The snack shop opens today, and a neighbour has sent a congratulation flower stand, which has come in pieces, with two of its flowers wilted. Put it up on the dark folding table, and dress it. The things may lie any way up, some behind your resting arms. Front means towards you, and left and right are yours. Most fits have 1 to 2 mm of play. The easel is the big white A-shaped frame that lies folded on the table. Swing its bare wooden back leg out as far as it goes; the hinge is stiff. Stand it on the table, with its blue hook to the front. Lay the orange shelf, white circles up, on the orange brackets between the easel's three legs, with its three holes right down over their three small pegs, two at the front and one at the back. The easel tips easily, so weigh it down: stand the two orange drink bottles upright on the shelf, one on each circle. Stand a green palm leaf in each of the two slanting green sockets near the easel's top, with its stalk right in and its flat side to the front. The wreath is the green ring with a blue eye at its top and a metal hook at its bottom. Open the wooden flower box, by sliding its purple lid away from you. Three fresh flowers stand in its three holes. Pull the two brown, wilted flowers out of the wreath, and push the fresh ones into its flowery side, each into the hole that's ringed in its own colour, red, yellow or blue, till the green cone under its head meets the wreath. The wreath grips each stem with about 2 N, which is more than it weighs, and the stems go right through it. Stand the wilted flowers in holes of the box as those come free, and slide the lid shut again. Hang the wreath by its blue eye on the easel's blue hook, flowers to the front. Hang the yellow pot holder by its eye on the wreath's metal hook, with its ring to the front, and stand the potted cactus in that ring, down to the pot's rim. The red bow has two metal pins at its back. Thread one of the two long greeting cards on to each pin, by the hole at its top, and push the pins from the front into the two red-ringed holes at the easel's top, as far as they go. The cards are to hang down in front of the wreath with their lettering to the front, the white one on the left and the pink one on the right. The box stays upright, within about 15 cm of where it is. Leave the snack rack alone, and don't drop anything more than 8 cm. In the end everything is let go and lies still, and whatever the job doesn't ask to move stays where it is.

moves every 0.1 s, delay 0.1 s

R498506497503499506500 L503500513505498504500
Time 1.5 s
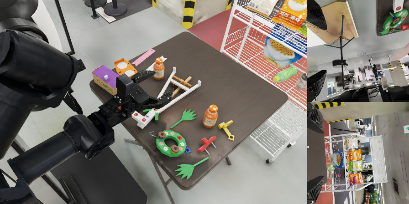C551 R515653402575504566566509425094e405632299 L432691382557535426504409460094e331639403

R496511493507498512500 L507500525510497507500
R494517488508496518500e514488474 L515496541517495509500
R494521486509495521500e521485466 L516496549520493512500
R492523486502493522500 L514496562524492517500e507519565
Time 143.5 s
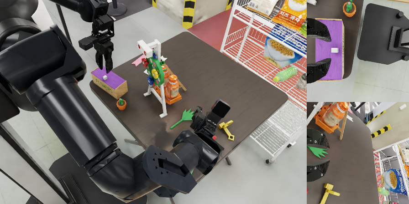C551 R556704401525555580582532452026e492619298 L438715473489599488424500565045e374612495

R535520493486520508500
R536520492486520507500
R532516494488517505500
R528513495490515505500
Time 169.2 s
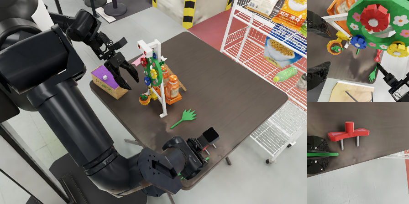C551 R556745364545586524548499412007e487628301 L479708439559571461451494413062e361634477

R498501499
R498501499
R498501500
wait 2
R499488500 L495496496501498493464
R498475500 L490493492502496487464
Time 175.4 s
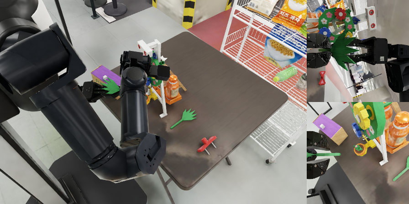C551 R476691419484594532496531405020e484636312 L469690420598484493498530405007e348649444

R504476493e518482492 L504463526480494510494
R504483495e520480494 L506456530476493512494
R502492497 L509451534475493512494
R499497500 L512450535475494512494
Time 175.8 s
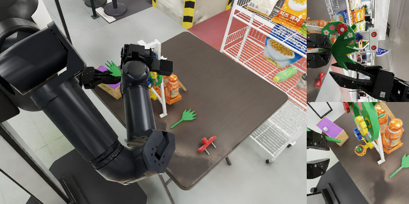C551 R478683417485593532496532405020e489630309 L471678431600502504504502400007e335641450

L514450537476494512494
Re511488499 L515449537476493512494e495482525
Re514486499 L518450537476493512494e506490522
L519452538477493512494
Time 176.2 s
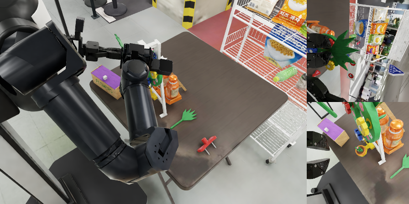C551 R477682417484593532496532405020e491628309 L477662446596525510518467407007e331633462

L526463539478493511494
L533471539478494510494
Re508491499 L533483533481494509494
Re509489499 L531489529486495508494e547512510
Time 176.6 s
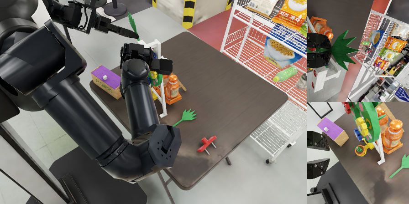C551 R477682417484593532496532405020e493626309 L487651460589546507535444425007e344634470

L520502509492498504494
L512507500
L503509494
L501504496
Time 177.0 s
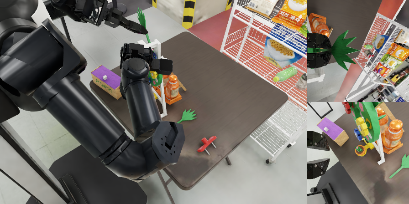C551 R477682417485593532496532405020e495624309 L494652464586551505540439432007e355638471

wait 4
L499499501
L498499502
L499501500
L501504497
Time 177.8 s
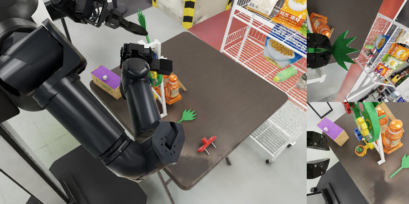C551 R477682417485593532496532405020e495624309 L494652464586551505540438432007e355638470

L501504496
L501505496
L502506497
L502506496
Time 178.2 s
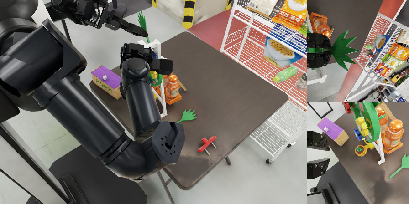C551 R477682417485593532496532405020e495624309 L495653463586551505540439432007e355639470

L501505496
L501505496
L501505496
L502506496
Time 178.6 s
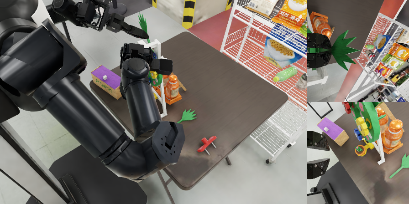C551 R477682417485593532496532405020e495624309 L495655462586551505540439432007e355640468

L502507495
L501506496
L501505496
L502506495
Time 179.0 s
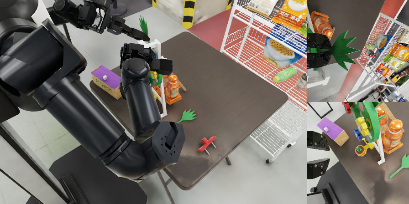C551 R477682417485593532496532405020e495624309 L496657461586551505540439432007e356641467

L501505496
L501506496
L501507495
L501505496
